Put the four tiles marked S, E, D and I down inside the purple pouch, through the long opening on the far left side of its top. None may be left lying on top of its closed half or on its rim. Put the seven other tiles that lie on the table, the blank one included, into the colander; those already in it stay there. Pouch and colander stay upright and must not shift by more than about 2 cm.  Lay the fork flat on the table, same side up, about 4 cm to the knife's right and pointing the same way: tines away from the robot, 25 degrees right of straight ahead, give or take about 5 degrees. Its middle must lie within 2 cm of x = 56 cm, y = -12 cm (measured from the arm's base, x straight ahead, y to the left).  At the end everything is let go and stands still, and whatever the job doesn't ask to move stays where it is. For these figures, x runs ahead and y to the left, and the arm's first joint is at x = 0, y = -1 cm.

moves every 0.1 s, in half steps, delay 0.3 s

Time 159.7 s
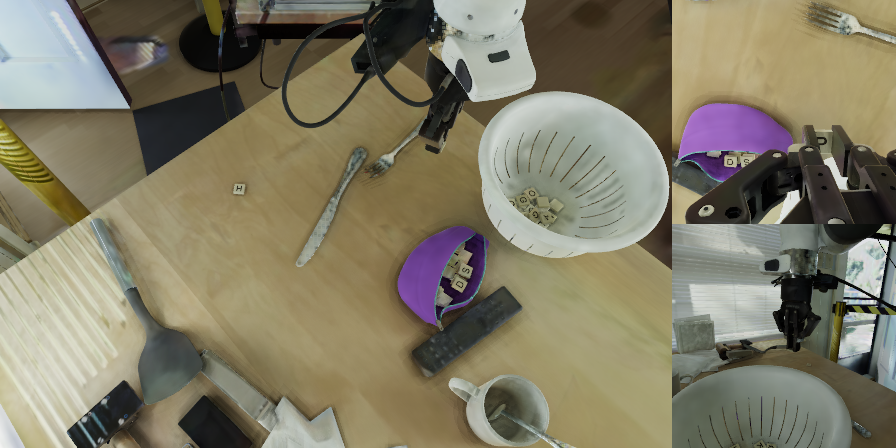C564 R536636347500600497549502587017e522515453

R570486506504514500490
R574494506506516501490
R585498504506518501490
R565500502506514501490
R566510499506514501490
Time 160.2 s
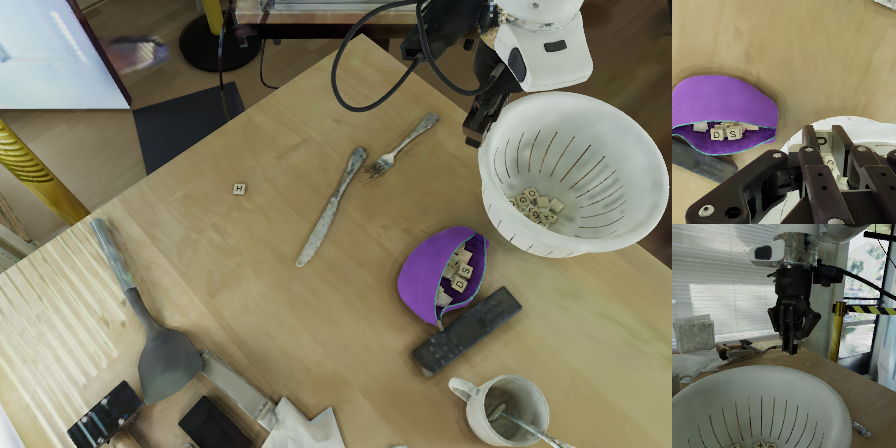C564 R550633347501600497554502584017e526516453

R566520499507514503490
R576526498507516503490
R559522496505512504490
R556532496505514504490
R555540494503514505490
